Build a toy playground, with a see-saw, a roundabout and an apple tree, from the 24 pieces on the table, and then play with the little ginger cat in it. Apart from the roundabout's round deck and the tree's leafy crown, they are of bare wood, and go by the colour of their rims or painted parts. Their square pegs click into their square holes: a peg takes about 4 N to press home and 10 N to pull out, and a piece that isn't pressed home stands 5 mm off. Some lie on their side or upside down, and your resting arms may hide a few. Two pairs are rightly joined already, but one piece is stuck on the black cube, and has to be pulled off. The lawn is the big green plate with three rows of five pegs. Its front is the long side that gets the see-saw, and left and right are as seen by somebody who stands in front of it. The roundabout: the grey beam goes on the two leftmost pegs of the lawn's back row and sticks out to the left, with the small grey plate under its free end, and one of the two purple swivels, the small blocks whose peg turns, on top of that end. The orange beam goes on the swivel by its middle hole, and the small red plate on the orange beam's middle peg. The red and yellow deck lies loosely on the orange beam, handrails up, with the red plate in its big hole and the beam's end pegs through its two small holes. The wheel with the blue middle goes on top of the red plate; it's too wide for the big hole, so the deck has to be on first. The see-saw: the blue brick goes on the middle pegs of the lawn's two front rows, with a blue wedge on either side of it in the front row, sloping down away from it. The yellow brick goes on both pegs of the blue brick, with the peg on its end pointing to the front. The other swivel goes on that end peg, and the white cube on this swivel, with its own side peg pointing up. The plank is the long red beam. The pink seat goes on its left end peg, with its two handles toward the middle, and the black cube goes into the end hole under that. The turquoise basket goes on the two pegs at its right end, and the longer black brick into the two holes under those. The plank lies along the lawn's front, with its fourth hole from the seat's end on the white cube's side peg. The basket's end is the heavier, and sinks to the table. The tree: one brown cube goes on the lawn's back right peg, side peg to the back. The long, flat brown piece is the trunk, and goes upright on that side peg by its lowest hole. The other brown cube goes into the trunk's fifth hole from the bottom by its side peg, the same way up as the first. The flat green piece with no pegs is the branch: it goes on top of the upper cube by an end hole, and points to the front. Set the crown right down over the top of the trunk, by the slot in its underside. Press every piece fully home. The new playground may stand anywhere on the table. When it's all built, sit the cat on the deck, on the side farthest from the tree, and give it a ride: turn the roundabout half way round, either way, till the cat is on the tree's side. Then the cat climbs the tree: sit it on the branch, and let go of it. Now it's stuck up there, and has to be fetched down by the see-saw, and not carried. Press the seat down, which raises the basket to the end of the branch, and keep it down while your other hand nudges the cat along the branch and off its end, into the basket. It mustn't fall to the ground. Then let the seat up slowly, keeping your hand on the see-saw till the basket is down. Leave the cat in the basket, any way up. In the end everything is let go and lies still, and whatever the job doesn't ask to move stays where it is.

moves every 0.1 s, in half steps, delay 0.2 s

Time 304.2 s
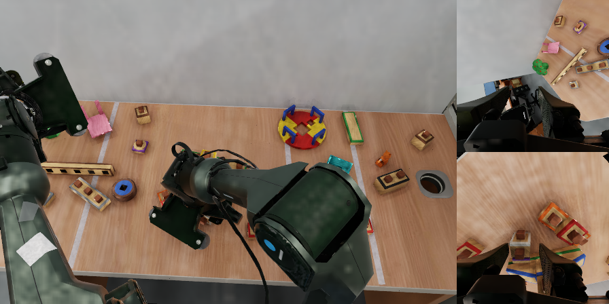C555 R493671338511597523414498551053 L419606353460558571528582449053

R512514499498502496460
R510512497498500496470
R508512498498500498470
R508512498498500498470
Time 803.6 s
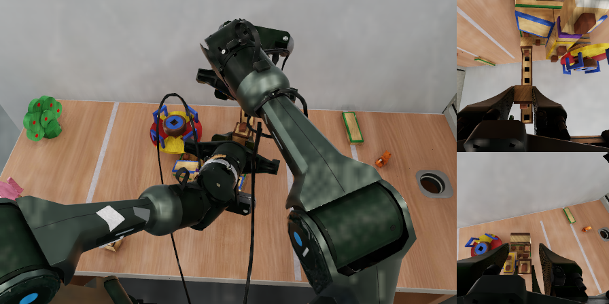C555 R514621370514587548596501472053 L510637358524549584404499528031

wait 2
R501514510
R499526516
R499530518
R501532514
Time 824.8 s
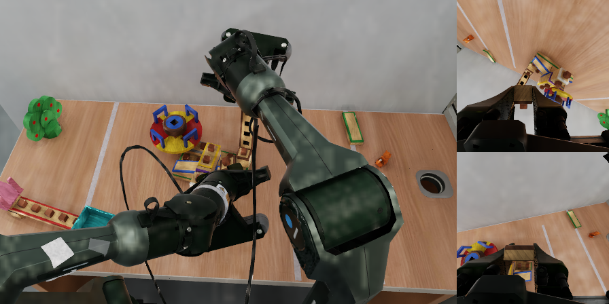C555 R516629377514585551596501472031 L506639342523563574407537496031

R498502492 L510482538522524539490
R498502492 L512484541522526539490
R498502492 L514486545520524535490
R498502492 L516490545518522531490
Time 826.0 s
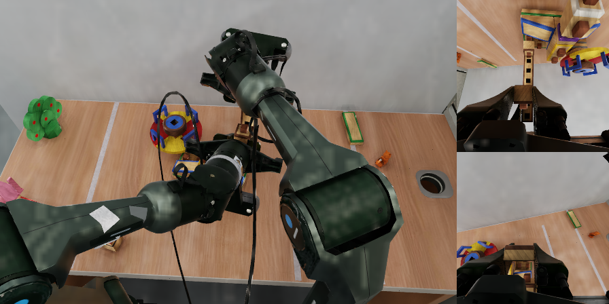C555 R516629377514585551596501472031 L511636358522554581404500526031

R498502494 L503504526
R498502494 L503504526
R498502492 L503504520
R498502492 L501502514
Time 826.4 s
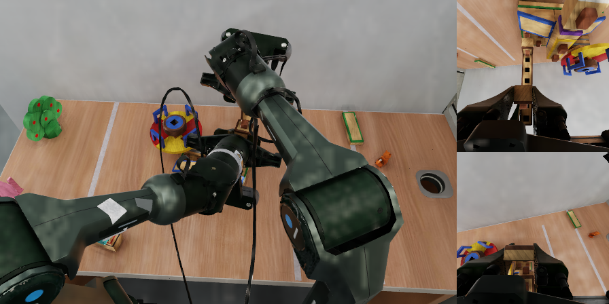C555 R516629377514585551596501472031 L511636361522555581404499527031

R498502494 L501502510
R498502494 L500502508
R498502492 L500502508
R498502492 L500502508
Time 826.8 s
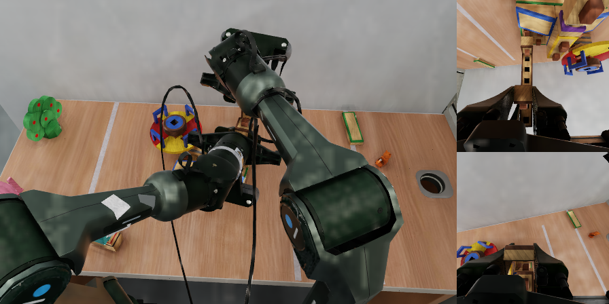C555 R516629377514585551596501472031 L511636361522555581404499527031

R498502494 L500500506
R498502494
R498502492
R498502492
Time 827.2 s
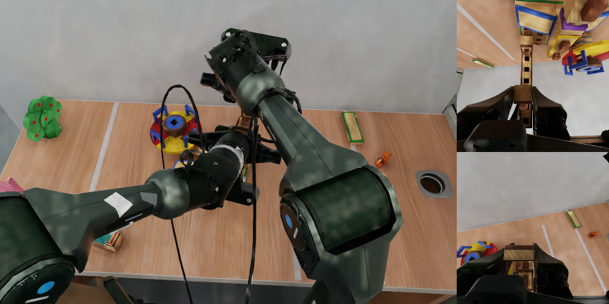C555 R516629377514585551596501472031 L512636362522555581404499527031

R498502494
R498502494
R498502494
R498502492
R498502492 L500502506498498502490
R498502494 L503502512496498502490
R498502494 L501502512
R498502492 L500502506
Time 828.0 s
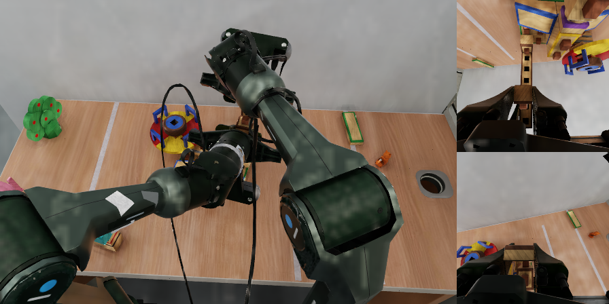C555 R515629377514585551596501472031 L512636363521555581404498527031

R498502492
R498502494
R498502494
R498502492
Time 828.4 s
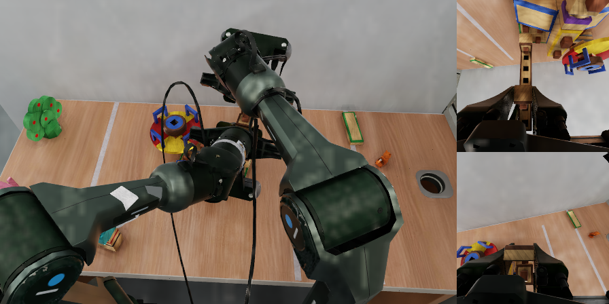C555 R515629377514585551596501472031 L512637364521556580403498526031

R498502494
R498502494
R498502494
R498502494
R498502492
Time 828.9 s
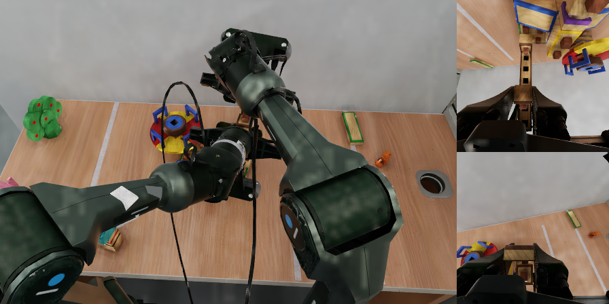C555 R515629377514585551596501472031 L512637364521556580403498526031

R498502494
R498502494
R498502494
R498502494 L500498504496500500490
R498502492 L500498506
R498502494 L501498510
R498502494 L501500510
R498502494 L503500514
R498502494 L503500514
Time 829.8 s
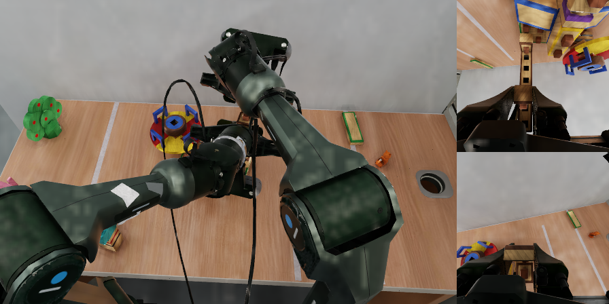C555 R515629377514585551596501472031 L512636365521557579403499526031

R498502492 L503500514
R498502492 L501498512
R498502492 L501496512
R498502492 L499496512
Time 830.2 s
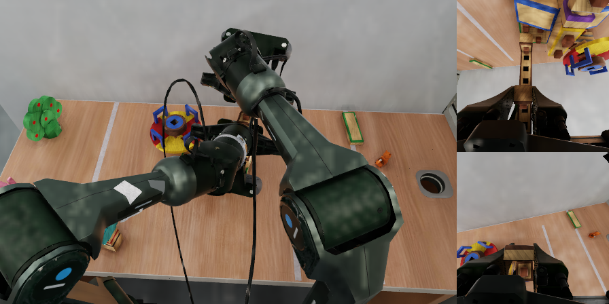C555 R516629377514585551596501472031 L512637366520558579403499526031

R498502492 L499496512
R498502492 L501496512
R498502492 L499496512
R498502492 L499496512
R497502490 L499496512
R497502490 L501496512
R498502492 L499496512
R498502492 L499496512
R497502490 L501496512
R497502490 L496498502
R498502492 L494498492
R497502490 L493498484
R497502490 L493498480504500502490
R498502492 L493496482
R498502492 L491496482510498499490
R497502490 L491494482514496499490
R497502490 L491494486512496499490
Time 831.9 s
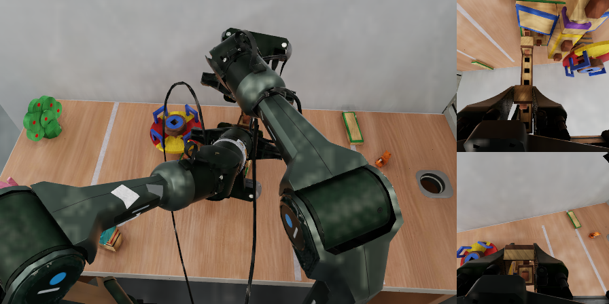C555 R516629377514585551596501472031 L512637363521558579404499526031

R498502492 L494490494508498500490
R498502492 L494490504506498500490
R497502490 L497490510
R497502490 L497492510
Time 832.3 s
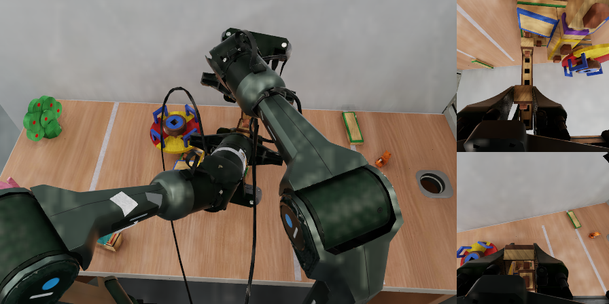C555 R516629377514585551596501472031 L512638362520555581403499525031

R498502492 L496492508
R498502492 L496496506
R497502490 L496496504
R497502490 L498498502
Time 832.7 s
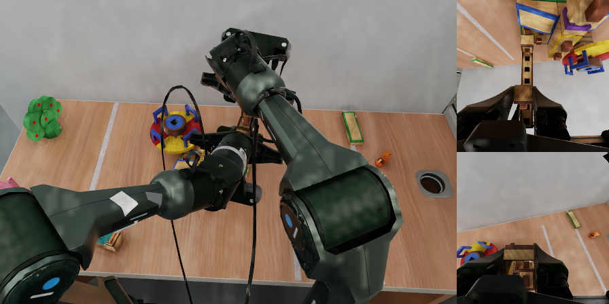C555 R516629377514585551596501472031 L512637362521554582403498526031

R498502492 L498496502
R498502492 L496498502
R498502492 L498498502
R497502490
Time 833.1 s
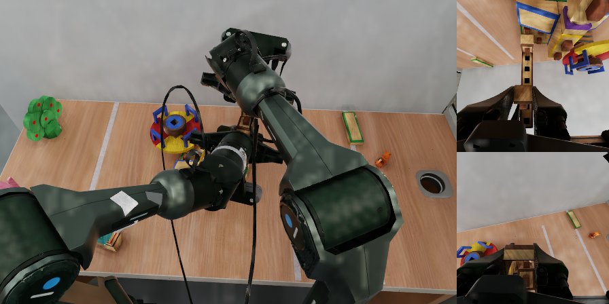C555 R516629377514585551596501472031 L512637362521553582403498526031

R497502490
R498502492
R498502492
R498502492
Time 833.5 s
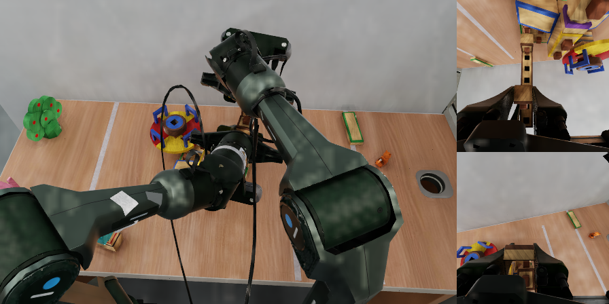C555 R516629377514585551596501472031 L512636363520553582403498525031

R498502492
R497502490 L500500506
R497502490 L501498512498498500490
R498502492 L503498512
R498502492 L502500506
R498502492
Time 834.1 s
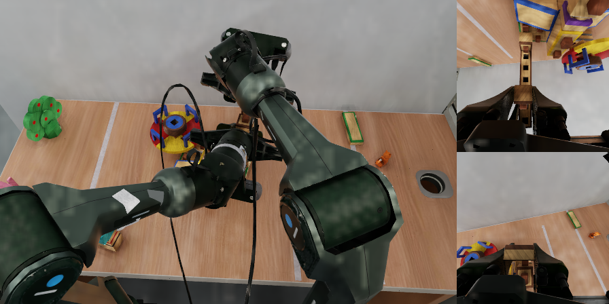C555 R516629377514585551596501472031 L512636364519553583403498524031

R498502492 L500504500
R497502490
R498502492
R498502492 L502502498
R498502492
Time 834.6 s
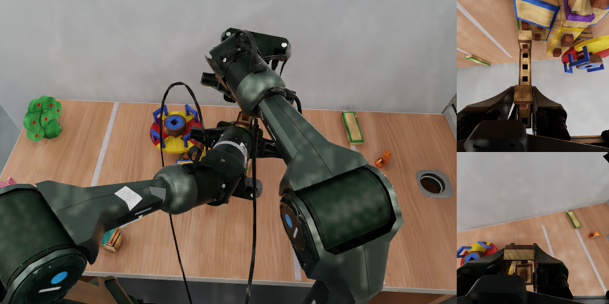C555 R516629377514585551596501472031 L512636365519553583403498524031

R498502492 L504502498
R497502490
R497502490
R498502492
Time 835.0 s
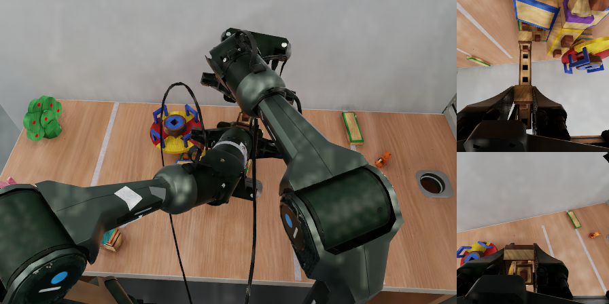C555 R516629377514585551596501472031 L512636365519554582403498524031

R498502492
R498502492
R498502492 L502498504
R498502492 L502498506500502500490
R497502490 L503498510
R498502492 L501500510
R498502492 L501500512
R498502492 L503500516
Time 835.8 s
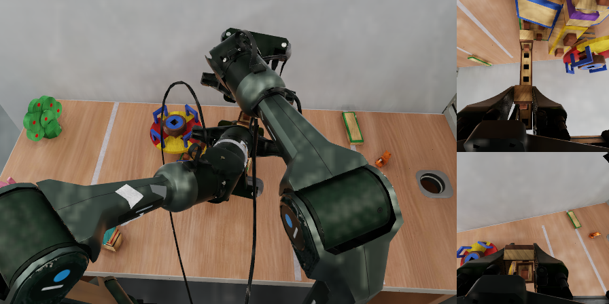C555 R516629377514585551596501472031 L513636365520554582403499524031

R498502492 L503500512
R498502492 L502500506
R498500492
R500502492
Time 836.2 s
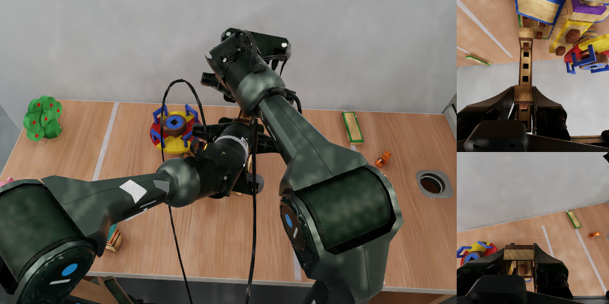C555 R516629377514585551596501472031 L513636367520554582403499524031

R498502492
R498502492
R500502492
R500502492
R498502492
R498500492
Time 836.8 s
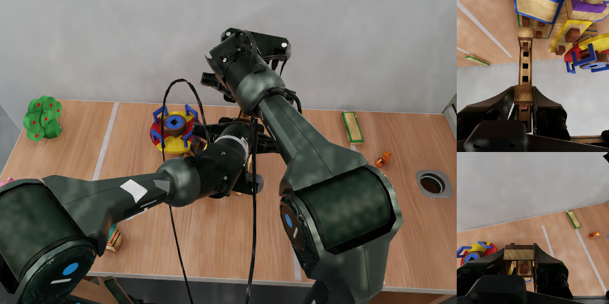C555 R516629377514585551596501472031 L513636367520554582403498524031

R500502492
R498502492
R498502492
R495508480490502505490 L498496506502498500490
R490514468486502505490 L499494512504496502490
R488520457480504505490 L497492516506496502490
R485526443474506507490 L495488520508496504490
R485526445474504505490 L495488518504496506490
